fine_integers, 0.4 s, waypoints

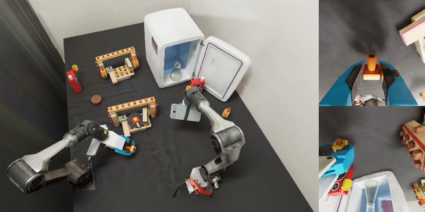R 357 -235 60, 26 -3 -96, 19 98 2, 30. L 124 82 69, 0 -42 -91, 94 -31 15, 28. Camera -191 -45 1030, 51 -3 -86, -3 -100 1
35750,-23529,5981,2757,28614,-137,2972,12368,8221,6902,22674,15851,-3438,2841

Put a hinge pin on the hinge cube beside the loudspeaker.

30504,-18541,5095,8743,26782,-1177,0,14870,4586,7988,23008,13133,-2384,0
